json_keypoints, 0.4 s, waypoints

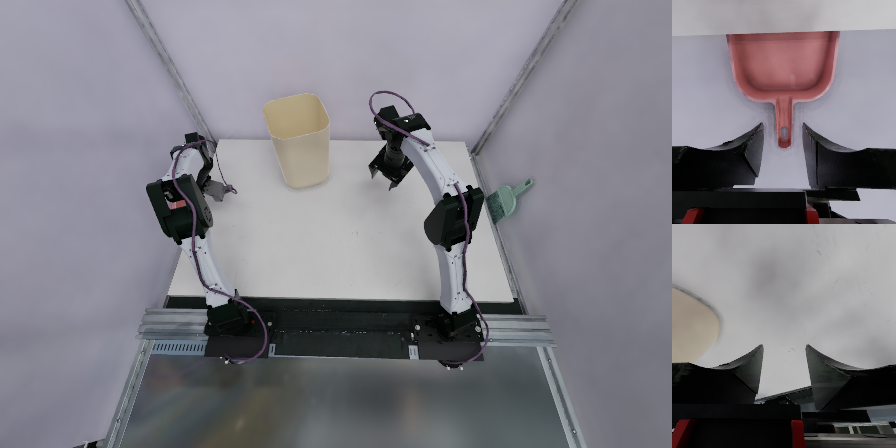R 436 -126 161, 29 -8 -95, -62 -78 -13, 62. L 429 590 113, -1 65 -76, -100 0 1, 58. Camera -121 12 835, 50 2 -87, 2 -100 -1
{"right": {"points": [400.8, -117.2, 275.1, 461.4, -94.3, 166.0, 410.7, -158.3, 155.5]}, "left": {"points": [430.1, 513.0, 205.0, 390.0, 590.5, 113.9, 467.8, 590.4, 112.8]}}

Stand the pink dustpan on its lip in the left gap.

{"right": {"points": [400.9, -117.3, 274.9, 461.6, -94.4, 165.7, 410.5, -158.8, 155.3]}, "left": {"points": [428.5, 481.0, 221.2, 388.4, 558.6, 130.2, 465.8, 558.6, 129.1]}}
